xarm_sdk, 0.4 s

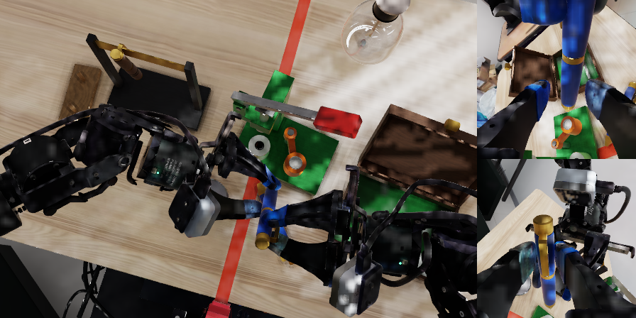R 190 -38 256, -12 98 -15, 77 19 61, 16. L 232 -31 207, -2 -95 -32, -77 22 -60, 32. Camera 135 -21 818, 21 6 -98, 27 -96 0
right.set_servo_cartesian([190.1, -37.5, 256.4, 103.8, -51.2, 176.3])
right.set_gripper_position(142)
left.set_servo_cartesian([231.8, -31.4, 207.0, -118.3, -47.0, -159.8])
left.set_gripper_position(291)

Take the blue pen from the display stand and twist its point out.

right.set_servo_cartesian([190.6, -37.7, 255.5, 103.8, -51.2, 176.2])
right.set_gripper_position(0)
left.set_servo_cartesian([229.3, -31.8, 204.7, -118.7, -47.3, -159.9])
left.set_gripper_position(265)
